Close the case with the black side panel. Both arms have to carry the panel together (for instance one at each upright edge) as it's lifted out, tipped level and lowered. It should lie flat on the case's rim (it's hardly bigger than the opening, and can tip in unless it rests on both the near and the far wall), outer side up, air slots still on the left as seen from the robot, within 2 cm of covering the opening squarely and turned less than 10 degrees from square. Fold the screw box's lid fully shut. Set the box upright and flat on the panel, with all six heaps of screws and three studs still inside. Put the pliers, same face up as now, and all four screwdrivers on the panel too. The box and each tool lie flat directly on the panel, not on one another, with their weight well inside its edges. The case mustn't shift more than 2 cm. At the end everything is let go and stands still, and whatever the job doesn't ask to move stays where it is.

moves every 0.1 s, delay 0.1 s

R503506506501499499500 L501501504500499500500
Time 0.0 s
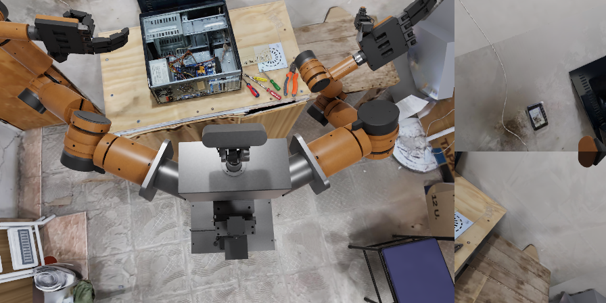C575 R630694428500539592400503498150e617774389 L373708428497536593593466516151e331737386

R505512513502498498500 L503502507499498499500
R509518517502498497500 L504504511498497499500
R512523520503498496500 L504505514499496499500e489506491
R515526520503497495500 L503506515499496499500e488507490
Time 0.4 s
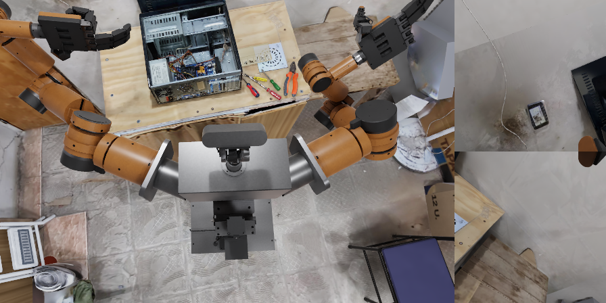C575 R633700434497535594400506495150e628780384 L374709432494537593591465520151e331738386

R516527519503495494500 L502510516497496500500
R516527517502494493500 L502508516498496499500
R517526515501493492500 L501508517499496499500
R515525513501491491500 L500508516499497499500
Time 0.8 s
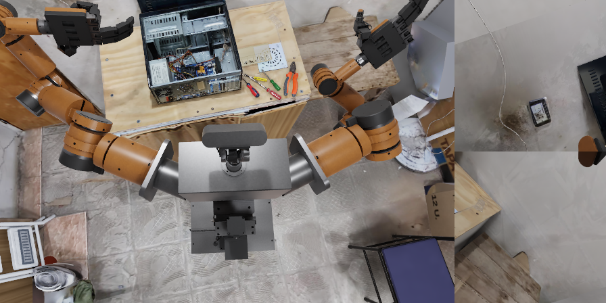C575 R639711443490530595402514485150e652785371 L375712440489539591589464527151e329741384

R514524512500490491500e551493457 L499509516499497499500
R513522512498489491500e549485458 L499510516499496499500e497505496
R512521511496488490500 L498510515499497499500e496505496
R508519510495487491500 L497511515498497500500
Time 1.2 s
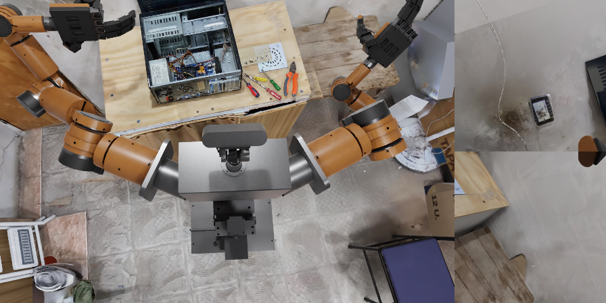C575 R644720448476531592409527468150e675780354 L374716447485540590587463531151e329744383

R505517510494487492500 L497511515498497500500
R502514511492487492500 L496511514499497499500
R500512511491487493500 L495511513499497499500
R498510510491487493500 L495512514500498499500
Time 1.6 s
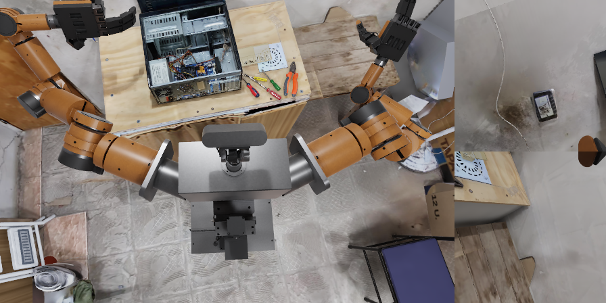C575 R644727453461543582422532446150e693764344 L372721453481542589585462536151e329746382

R496509511490488493500 L495512514500498499500
R493507512489489493500 L495512513499497499500
R491505511488490493500 L495512512499497499500
R488503511488490493500 L494513512499498499500
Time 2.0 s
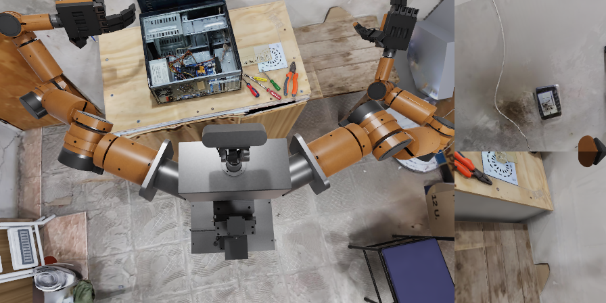C575 R642731458452559565438529427150e702745341 L370726459478542588583461539151e329749381

R485501511488490493500 L494513512499498499500
R482499510488491493500 L495513512499497499500
R479498509488491493500e502464509 L494513512499497499500
R475496508487491492500 L494513512500497499500
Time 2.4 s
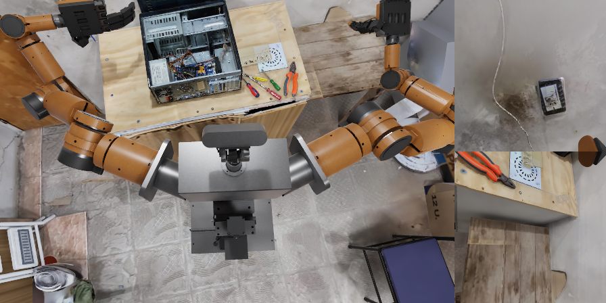C575 R633732463452577541455518413150e705723345 L367732465475544586581460543151e330752380

R473494508488492492500 L495513512500497498500
R469495507488492491500 L494514511499497498500
R466496507487492490500 L494514511499497499500
R461499508487494491500 L495514512500497499500
